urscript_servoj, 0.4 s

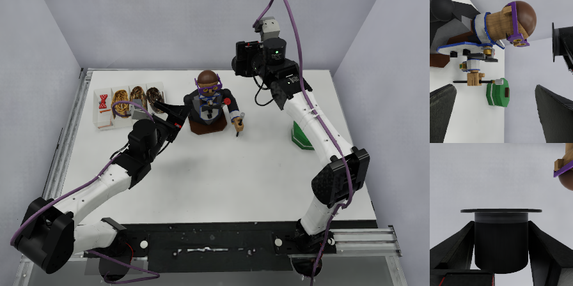R joints 23 100 102 -18 8 4, 498 -118 339, 93 23 -28, -24 97 2, 70. L joints -32 68 39 21 -12 -73, 348 90 240, 93 -34 -15, 1 -36 93, 91. Camera -170 17 962, 50 -3 -87, -2 -100 3
servoj([0.3995, 1.7377, 1.7791, -0.3169, 0.1476, 0.0653]) # right
rq_move(61) # right
servoj([-0.5616, 1.1939, 0.6814, 0.3687, -0.2028, -1.2654]) # left
rq_move(3) # left

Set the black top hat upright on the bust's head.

servoj([0.5220, 1.8972, 2.0333, -0.4936, 0.1242, 0.0519]) # right
rq_move(176) # right
rq_move(0) # left
